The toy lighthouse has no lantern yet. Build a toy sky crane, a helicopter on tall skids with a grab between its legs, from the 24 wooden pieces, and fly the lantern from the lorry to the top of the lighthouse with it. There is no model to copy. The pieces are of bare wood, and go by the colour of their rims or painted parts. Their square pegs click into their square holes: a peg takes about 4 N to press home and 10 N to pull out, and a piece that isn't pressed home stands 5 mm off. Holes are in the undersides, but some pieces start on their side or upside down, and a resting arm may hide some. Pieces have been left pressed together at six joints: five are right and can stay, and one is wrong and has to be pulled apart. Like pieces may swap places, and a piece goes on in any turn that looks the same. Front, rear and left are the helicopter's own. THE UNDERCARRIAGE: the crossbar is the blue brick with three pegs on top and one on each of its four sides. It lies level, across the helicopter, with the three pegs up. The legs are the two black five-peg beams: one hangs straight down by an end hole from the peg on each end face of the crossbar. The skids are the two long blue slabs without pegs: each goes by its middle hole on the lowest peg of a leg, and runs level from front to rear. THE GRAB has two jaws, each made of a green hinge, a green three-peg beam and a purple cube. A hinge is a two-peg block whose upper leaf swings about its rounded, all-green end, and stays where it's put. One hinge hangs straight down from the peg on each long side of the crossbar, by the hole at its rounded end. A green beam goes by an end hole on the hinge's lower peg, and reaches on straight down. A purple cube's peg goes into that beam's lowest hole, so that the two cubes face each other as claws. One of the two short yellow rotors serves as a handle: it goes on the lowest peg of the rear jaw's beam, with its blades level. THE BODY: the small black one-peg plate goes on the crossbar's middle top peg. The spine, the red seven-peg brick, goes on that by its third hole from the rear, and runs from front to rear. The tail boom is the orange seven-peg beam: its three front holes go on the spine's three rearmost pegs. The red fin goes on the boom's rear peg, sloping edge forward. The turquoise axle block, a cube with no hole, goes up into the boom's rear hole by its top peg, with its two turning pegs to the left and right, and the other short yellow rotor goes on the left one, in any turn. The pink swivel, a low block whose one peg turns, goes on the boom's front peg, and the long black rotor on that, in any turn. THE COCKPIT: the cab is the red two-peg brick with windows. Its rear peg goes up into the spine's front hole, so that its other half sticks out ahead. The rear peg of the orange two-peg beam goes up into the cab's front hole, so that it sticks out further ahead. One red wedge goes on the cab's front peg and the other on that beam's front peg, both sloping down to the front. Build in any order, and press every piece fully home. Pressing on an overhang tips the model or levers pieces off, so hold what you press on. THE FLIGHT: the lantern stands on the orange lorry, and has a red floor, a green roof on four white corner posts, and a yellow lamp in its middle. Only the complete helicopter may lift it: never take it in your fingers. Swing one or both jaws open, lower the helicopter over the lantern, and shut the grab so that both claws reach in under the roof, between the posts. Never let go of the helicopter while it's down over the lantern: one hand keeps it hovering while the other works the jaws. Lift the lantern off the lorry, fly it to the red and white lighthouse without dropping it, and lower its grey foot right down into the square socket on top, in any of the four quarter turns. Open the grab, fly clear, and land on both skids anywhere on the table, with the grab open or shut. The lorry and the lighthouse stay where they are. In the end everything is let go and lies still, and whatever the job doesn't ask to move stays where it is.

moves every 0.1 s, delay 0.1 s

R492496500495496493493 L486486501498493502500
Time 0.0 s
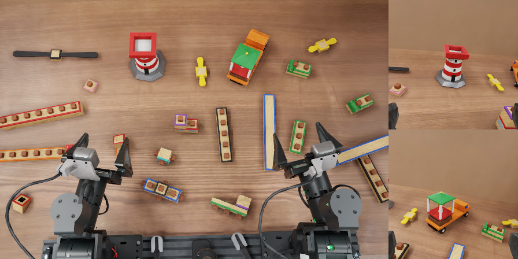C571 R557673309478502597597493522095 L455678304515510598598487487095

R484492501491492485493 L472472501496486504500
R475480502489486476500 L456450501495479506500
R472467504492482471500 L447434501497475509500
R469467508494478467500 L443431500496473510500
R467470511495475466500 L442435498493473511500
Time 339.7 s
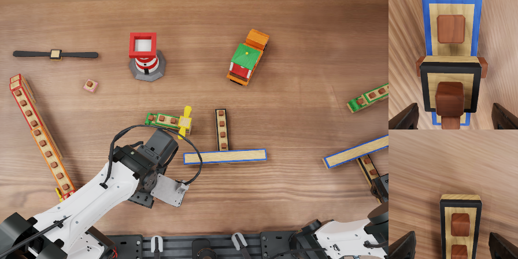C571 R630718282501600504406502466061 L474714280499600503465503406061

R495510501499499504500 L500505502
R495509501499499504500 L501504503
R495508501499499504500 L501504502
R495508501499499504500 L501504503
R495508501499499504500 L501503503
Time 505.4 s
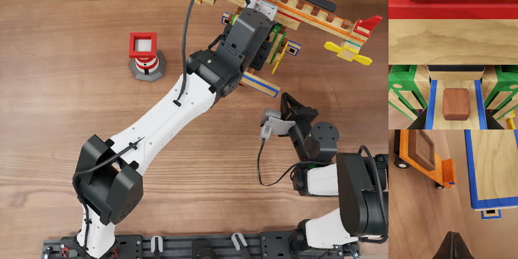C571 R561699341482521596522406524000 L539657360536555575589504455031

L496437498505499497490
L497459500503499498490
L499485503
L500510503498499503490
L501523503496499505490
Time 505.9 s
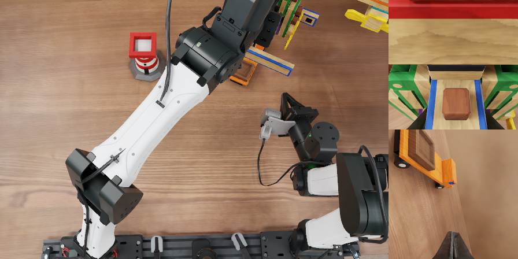C571 R561699341482521596522406524000 L537633359539547579589502455031

L501522504497499504490
L501519504497499504490
L500517503498499503490
L500513503498499503490
L499509501
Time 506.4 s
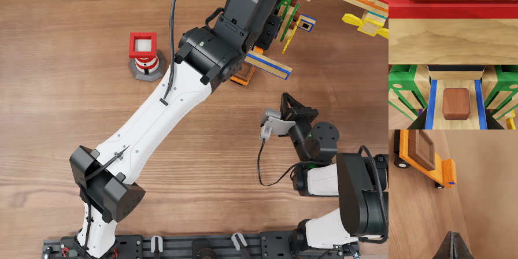C571 R561699341482521596522406524000 L538636360538550578589503455031

L498506501
L498503500
L498501500
hold
hold
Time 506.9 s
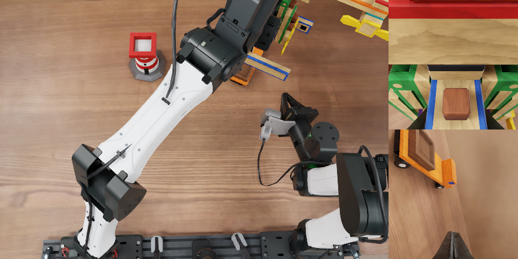C571 R561699341482521596522406524000 L538638360537551578589503456031

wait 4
R500500500500500500540 L488500503500498500490
R500500500500500500540 L475500506500496500490
R500500500500500500540 L461497507500493499490
R500500500500500500523 L449483507503491497490
R488498509498501509513 L442465505506490495490
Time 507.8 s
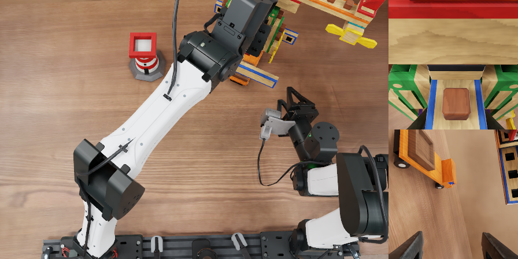C571 R561699341482521596522406524054 L533650362531559575591506458031

R476496519495502518500 L441451502509489493490
R462492529493505529500 L442448500510490492490
R456486537493508536500 L443455499508490493490
R450486536491511541500 L443465500506490495490
R447490533488513544500 L445474501504490496490
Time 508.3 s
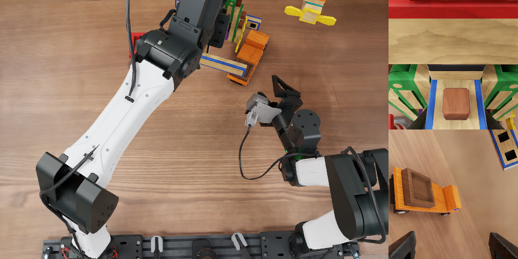C571 R547696347476521595546416530061 L511644365521556580596505472031

R442489527487514545500 L447479502504490496490
R440487524488515546500 L447479501504491496490
R438485517488515546500 L448476500505491496490
R437485511488515545500 L448472500506491496490
R437484504488515544500 L450470499506492496490
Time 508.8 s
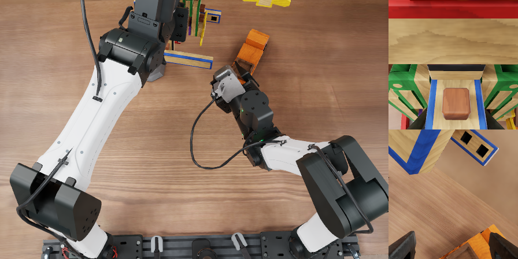C571 R518689354473524593583457535061 L489646368508558581599506486031

R438483500489514543500 L452471499506493496490
R446484496490513539500 L457474498506494497490
R452486494491512535500 L462477497505495497490
R472493497494510523500 L478479496505498497490
R486498502496508514500 L491478495505500497490
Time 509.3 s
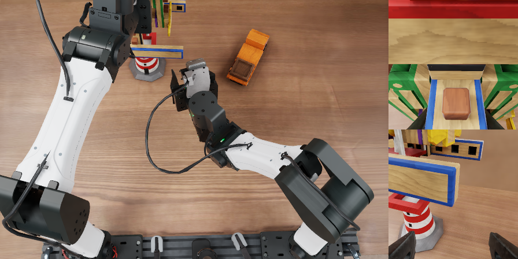C571 R493680350471523593596505529061 L470644370498557582600505499031

R497504505497506506500 L500478493505502497490
R497504505499504502500 L502477493506503497490
R495504505499503501500 L501477493506502497490
R494504505 L501477493506502497490
R495503503 L500478495505501498490
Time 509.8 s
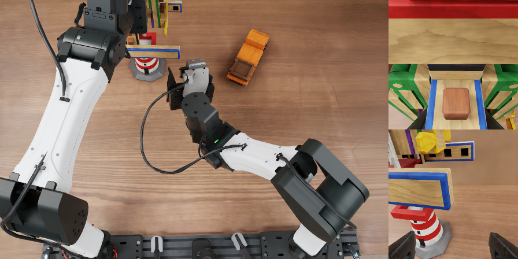C571 R493680351474523594596514523061 L469643370498557582600504499031

R496501501 L500484497504501498490
R497500500 L500492500
R498501500 L500499502
L499501502
L499501502
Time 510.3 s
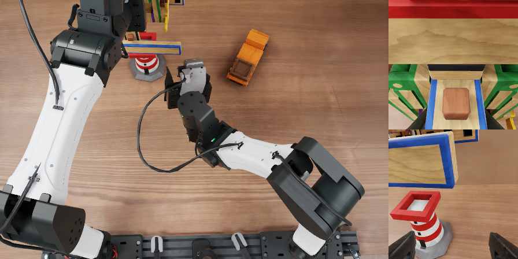C571 R492680351475523594597514522061 L469638368500553585600502498031

L498501502
L499501502
L499501502
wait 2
L507509501503499501490
L514517500505499502490
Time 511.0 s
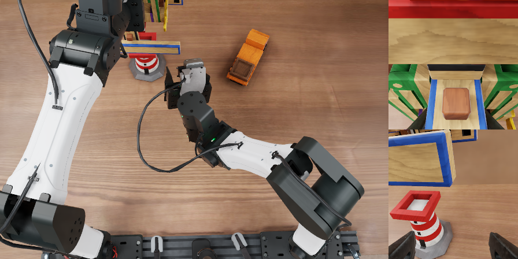C571 R492680351475523594597514522061 L469638369500552585600502498031

L510528498503498503490
L504536492497498503490
L500533493497498502490
L498525494
L499522495
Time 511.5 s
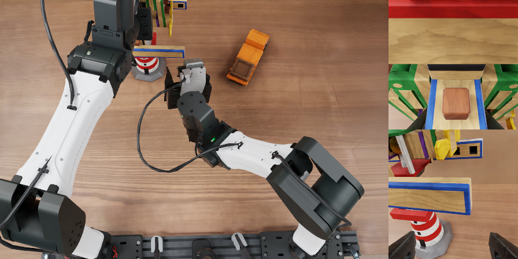C571 R492680351475523594597514522061 L471648371499550587600503499031

L499523494
L499525493
L500525493
L500518493
L500510493
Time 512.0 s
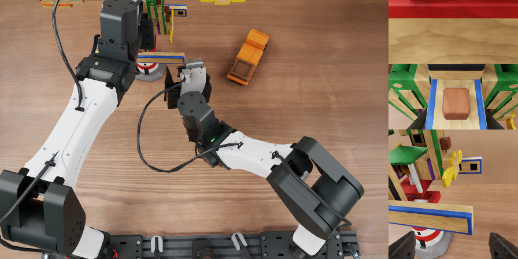C571 R492680351475523594597514522061 L471657371499549587600503499031

L500504494
L500503494
L500503494
L500503494
L500503494
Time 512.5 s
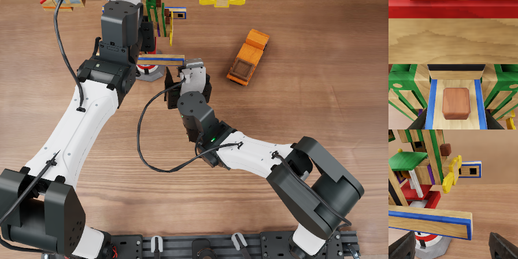C571 R492680351475523594597514522061 L471658370498549587600504500031

L499499496
L500497498
L501497499
L502498499
hold
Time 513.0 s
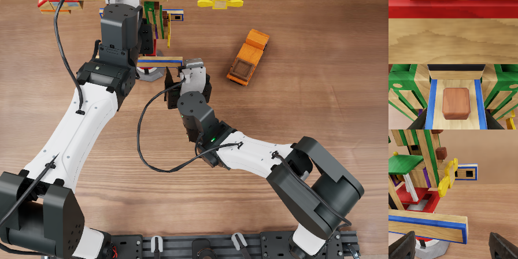C571 R492681351475523594597514522061 L470658369497549587600505501031

hold
hold
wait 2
L502501499500498500490
L504501497500496499490
L503501497500496499490
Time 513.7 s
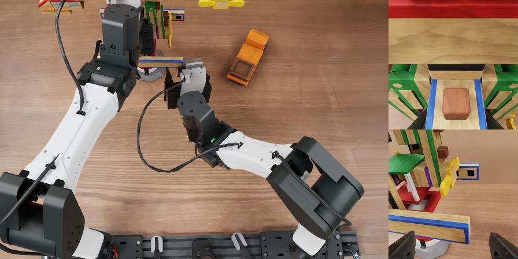C571 R491681351475523594597514522061 L471658369496549587600505502031

L501501498500497499490
L497501499
L496501500
L497500500
L497500500
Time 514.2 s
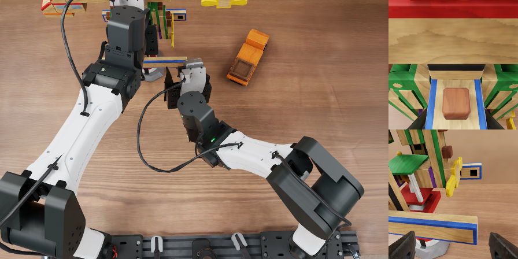C571 R491681351475523594597514522061 L472658369495549587600504504031

L498500500
hold
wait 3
L498502500
L496504500
L497505499
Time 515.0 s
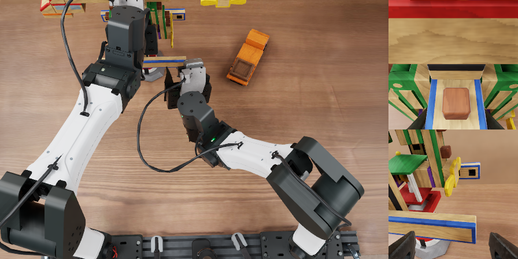C571 R491681351475523594597514522061 L472658369494549587600504504031

L499505500
L499504501
L499503501
L499504501
L499504501
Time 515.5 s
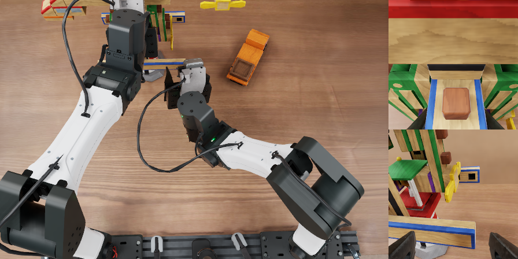C571 R491681351475523594597514522061 L472660368494549587600504504031

L499503502
L500502503
L500501503
L499502503
L499502502
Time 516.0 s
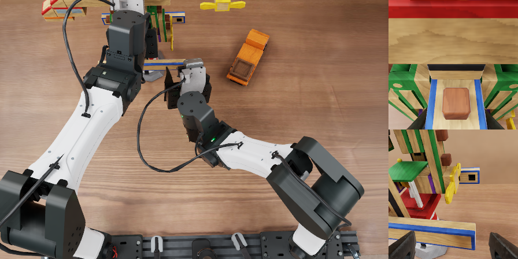C571 R491681351475523594597514522061 L472661368494549587600504504031

L499502502
L500502502
L499502502
L499503502
L500503502
L500503501
L500503501
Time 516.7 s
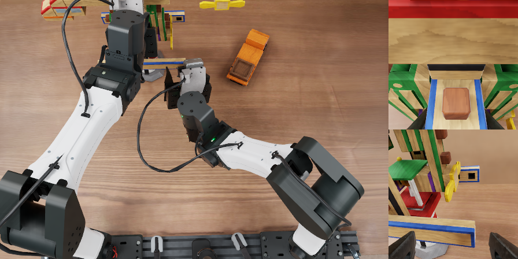C571 R491681351475523594597514522061 L471660368494548587600503505031

L501503501
L501503501
L500503501
L500497501
L499492502500501502490
L499492502
L500491502
